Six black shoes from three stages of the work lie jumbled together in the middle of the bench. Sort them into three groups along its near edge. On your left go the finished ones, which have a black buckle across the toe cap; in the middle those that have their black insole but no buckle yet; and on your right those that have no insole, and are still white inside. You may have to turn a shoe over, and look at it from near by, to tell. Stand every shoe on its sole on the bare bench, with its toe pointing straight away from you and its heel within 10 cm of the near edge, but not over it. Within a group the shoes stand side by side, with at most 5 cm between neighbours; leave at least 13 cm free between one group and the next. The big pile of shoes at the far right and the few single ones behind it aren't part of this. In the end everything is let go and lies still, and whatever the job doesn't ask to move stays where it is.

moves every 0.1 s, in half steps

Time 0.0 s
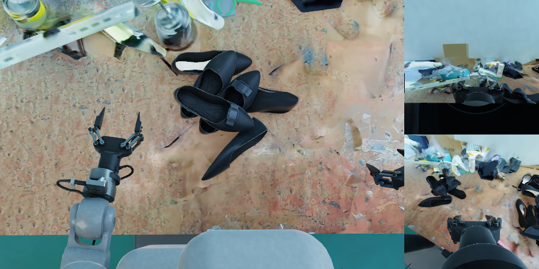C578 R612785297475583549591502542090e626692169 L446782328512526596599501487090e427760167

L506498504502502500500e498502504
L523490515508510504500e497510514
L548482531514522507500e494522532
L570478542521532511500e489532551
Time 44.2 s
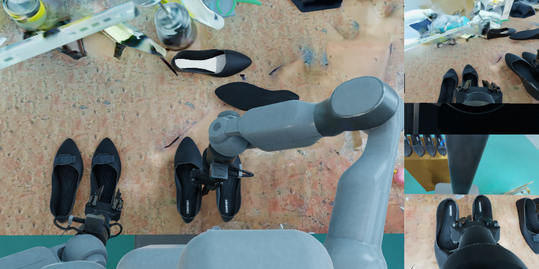C578 R492837274478590462403479508015e579705305 L432824280500578562598513483044e364711209

hold
hold
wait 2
R498512500
R498524502498498502490
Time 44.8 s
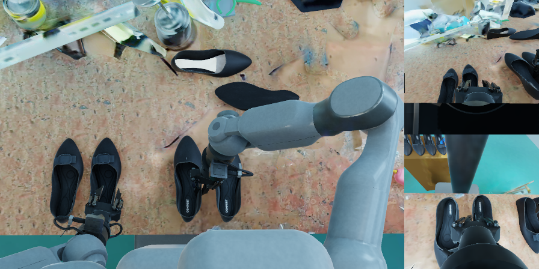C578 R492837275478590462403479508015e578705305 L432824280500578562598513483044e364711209

R498522498
R500522496
R500524496
R502518496500500500520e506522494
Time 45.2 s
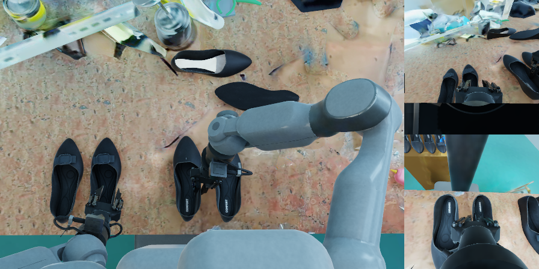C578 R491842275477589461403478507016e577708305 L432824280500578562598513483044e364711209

R502508494500500500520e508516496
R498500494498500500517
R500502496498500500505
hold
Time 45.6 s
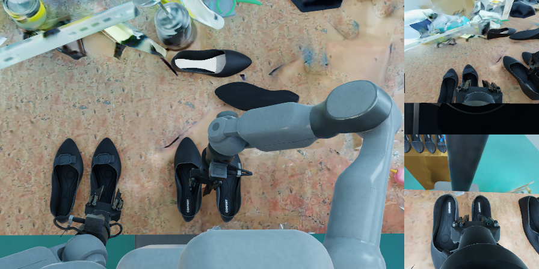C578 R491842275477589461403478507033e578709304 L432824280500578562598513483044e364711209

hold
hold
R504476502
R506450508
R507430518502500500510
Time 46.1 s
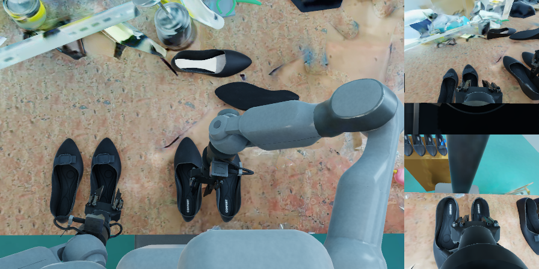C578 R492836275477589460403479508035e580706304 L432824280500578562598513483044e364711209

R507424520502500500510
R507418518502500502508
R507414518
R505446512
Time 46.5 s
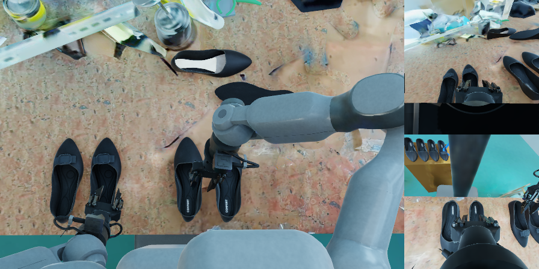C578 R493821277477589461403478507043e585696303 L432824280500578562598513483044e364711209

R502480508
hold
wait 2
R489502517500510500500e500504500
R454506571502536504500e502518500
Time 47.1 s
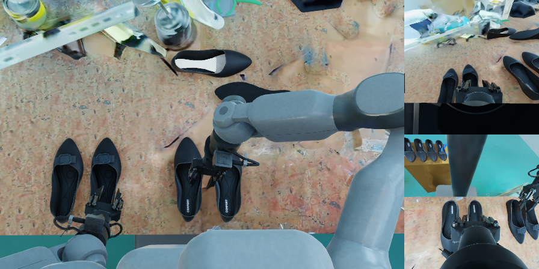C578 R491820281474589463403478513043e586696303 L432824280500578562598513483044e364711209

R418512649504568508500e504536498
R410516719505596512500e508554496
R439520770505614510500e510564491
R496526787500620506500e511568487
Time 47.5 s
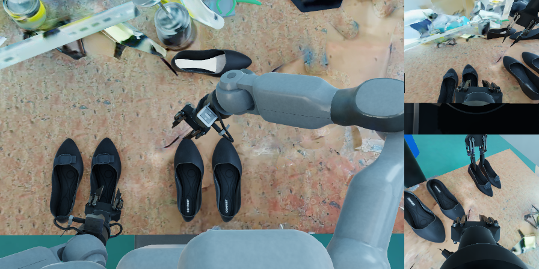C578 R478823328453588492436471571043e587705302 L432824280500578562598513483044e364711209

R551532772498618502500e511566485
R595540729494606498500e511558485
R603540663492582498500e507546486
R575530594494552498500e505530490
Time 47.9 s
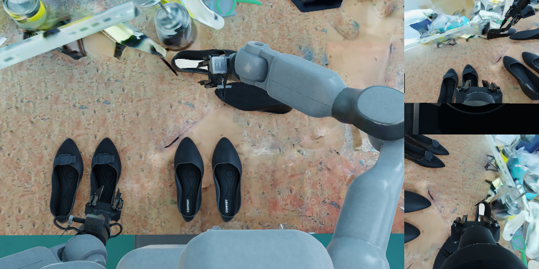C578 R495829369458588520493475597043e589714300 L432824280500578562598513483044e364711209

R534514536498522498500e502514496
R504504508
hold
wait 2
R494512502
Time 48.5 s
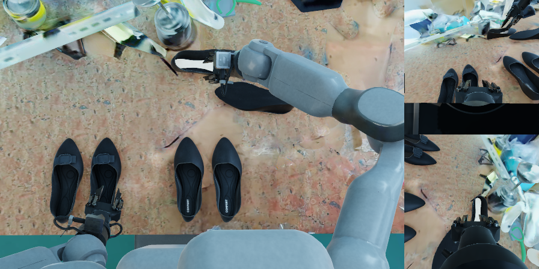C578 R498831372460589522499475597043e589716299 L432824280500578562598513483044e364711209

R488522505
R486528505
R484528505500498502500
R486528505
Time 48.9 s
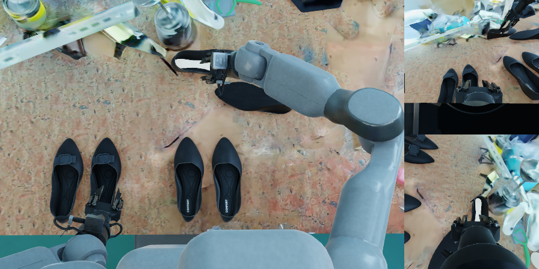C578 R496835373459588522499475597043e585719300 L432824280500578562598513483044e364711209

R490526503
R488526503
R486528505
R486530505
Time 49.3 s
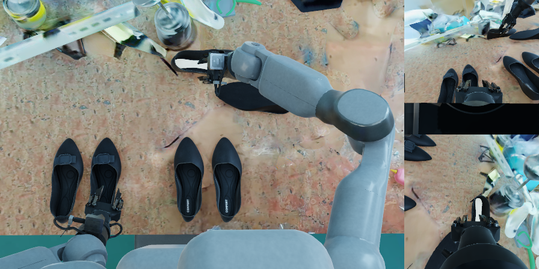C578 R493840375458588522499475597043e581722300 L432824280500578562598513483044e364711209

R488526503
R494516498500498498460
R498508496500498498460
R500502498500498500467
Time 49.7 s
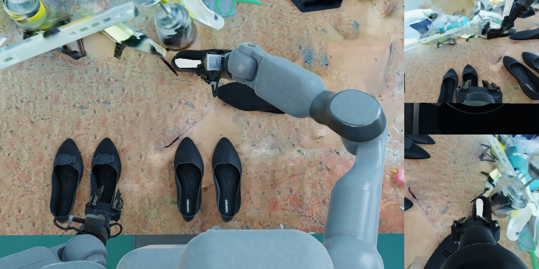C578 R492842375458588522498475597009e579724300 L432824280500578562598513483044e364711209

R502502498500498500487
R502502498
hold
hold
R504470498
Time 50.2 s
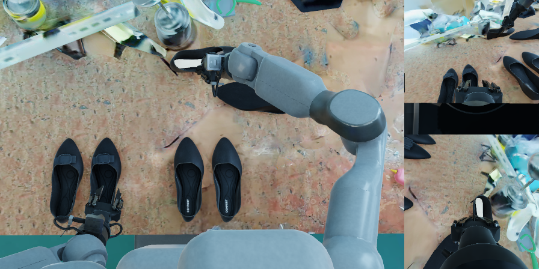C578 R492842374459588522498475597004e579723300 L432824280500578562598513483044e364711209

R502438500
R500402506
R499386512
R499380510
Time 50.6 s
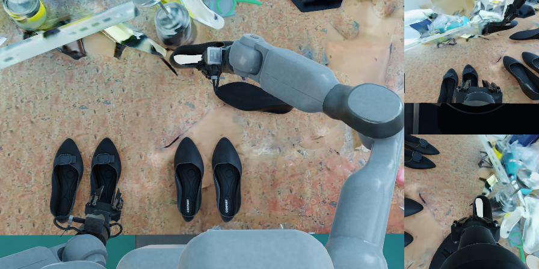C578 R492826374459589521497476597004e585714301 L432824280500578562598513483044e364711209

R499378510
R499378510
R499378510
R499420510
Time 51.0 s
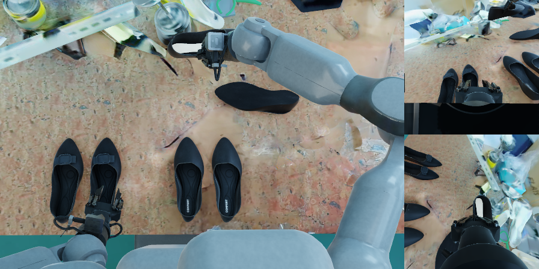C578 R492805374459589521497476597004e591704301 L432824280500578562598513483044e364711209

R496464508
R500494502
hold
hold
R508498502502498498497e504494498
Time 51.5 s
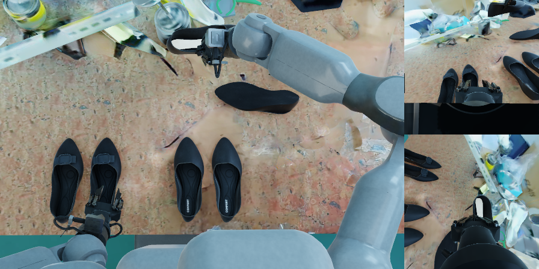C578 R492803375459588522497475597004e592701300 L432824280500578562598513483044e364711209

R533498508512490493497e518478493
R567496512525476487497e535456486
R599494507533466482497e553436475
R619496487533460480497e564424462
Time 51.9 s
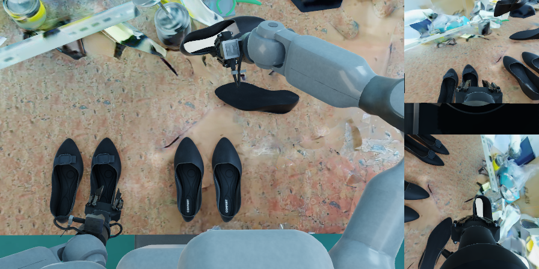C578 R504803375461588529475460588004e598693297 L432824280500578562598513483044e364711209

R630500457529454480497e571420452
R630506419521450485497e575420440
R620510381511452489497e572426432
R606512356502456496497e568436428
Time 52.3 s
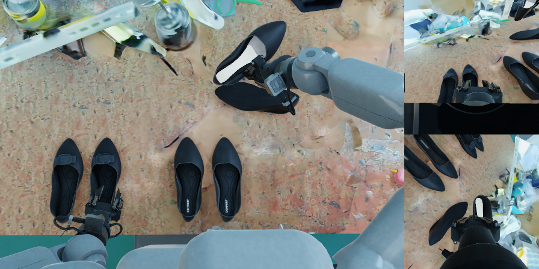C578 R526805355459587526443453567004e611679286 L432824280500578562598513483044e364711209

R582508343494460502497e560450429
R560504350490468507497e551462435
R537498376490478507497e537474448
R520494425494488504497e522484467
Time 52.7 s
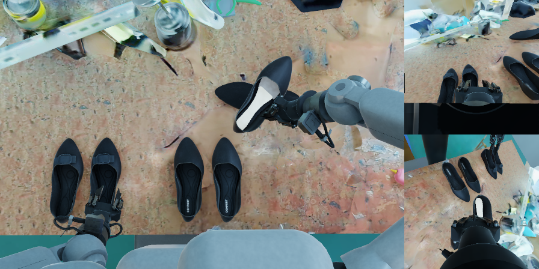C578 R536807327452587510431455557004e620673276 L432824280500578562598513483044e364711209

R504492472e509492485
R498494498
R496496502
R498498502
R498498502
R498498502
R498498502
R498498502
hold
R504504498500498500497e500500502
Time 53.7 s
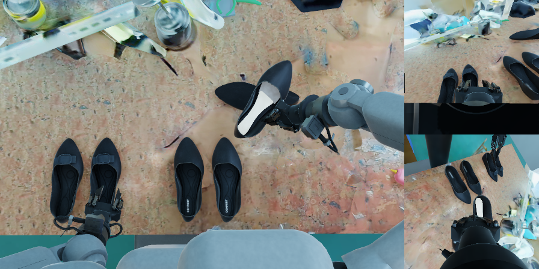C578 R536806325451587510430455556004e621672274 L432824279500578562598513483044e364711209

R521524487502490498497e494502506
R544548470502482494497e489502515
R567572444499474490497e483504523
R584582417495464488497e477506527
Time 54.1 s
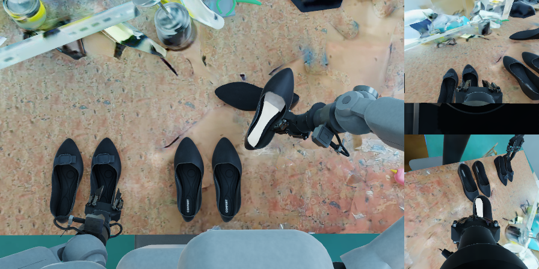C578 R545815317453588504421456543004e619672277 L432824279500578562598513483044e364711209

R602584392489460487497e476508531
R615576375483458487497e474508531
R623562363477458487497e472510532
R625544365475462489497e474510529
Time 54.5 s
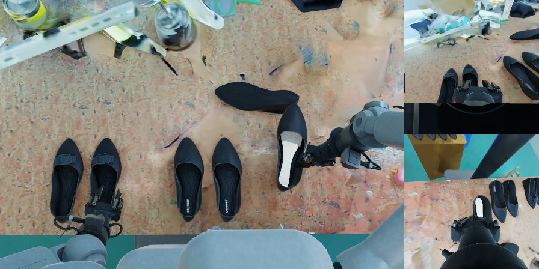C578 R566829292462590480408466521004e614673282 L432824279500578562598513483044e364711209

R615528377475470489497e477510525
R597514403477478489497e481508519
R561504441486486493497e487506513
R527502478494494496497e492504506
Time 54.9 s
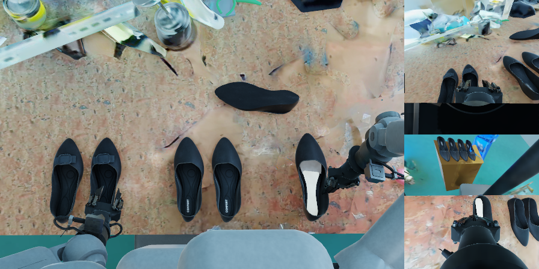C578 R582831275470589465405473512004e611674285 L432824279500578562598513483044e364711209

R506502494
hold
hold
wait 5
R500512502
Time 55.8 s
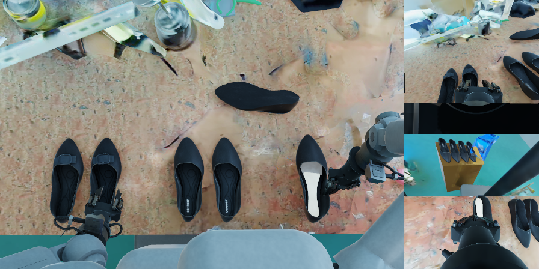C578 R582832274471588464404473512004e611675286 L432824279500578562598513483044e364711209

R502524502500500502497
R502530500500498504497
R502532500
R500522498
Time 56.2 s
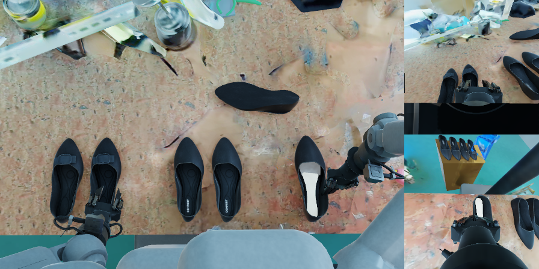C578 R583837274470588463405472511004e611680287 L432824279500578562598513483044e364711209

R500522498e508524498
R500526500e506528500
R502526500500500502497
R502516498498500502520
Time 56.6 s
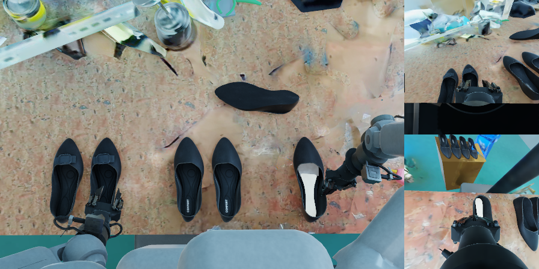C578 R582841275469588463405471511005e611685288 L432824279500578562598513483044e364711209

R500506500500500502520
R502500500500500500516
R502500500500500500505
hold
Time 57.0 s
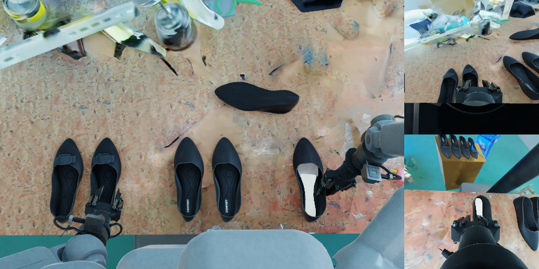C578 R583842275469588463405471511022e611685287 L432824279500578562598513483044e364711209

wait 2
R504474504
R508448508
R511430515502500500521
R511426515502500500521
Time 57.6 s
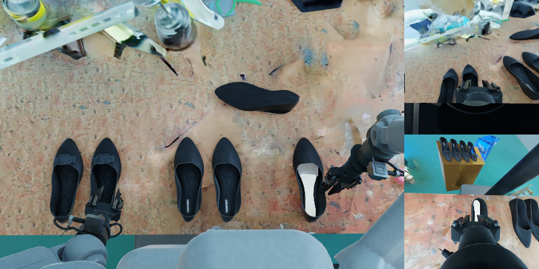C578 R584832276469587463405471511034e612677285 L432824279500578562598513483044e364711209

R511420515502500500515
R511416515
R507448512
R502480508
